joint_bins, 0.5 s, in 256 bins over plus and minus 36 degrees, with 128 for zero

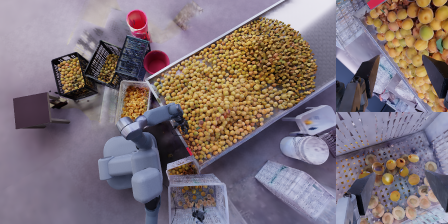R joints -138 14 125 113 24 -36 -85, 348 -388 167, 32 33 -89, 89 -42 16, 66. L joints 58 70 1 -122 38 -26 -50, 365 235 229, 37 -60 -71, 23 80 -56, 56. Camera 197 291 1417, 3 11 -99, 98 -18 1

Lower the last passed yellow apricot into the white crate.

53 125 213 120 143 126 123 167 128 128 128 128 128 128 128 142
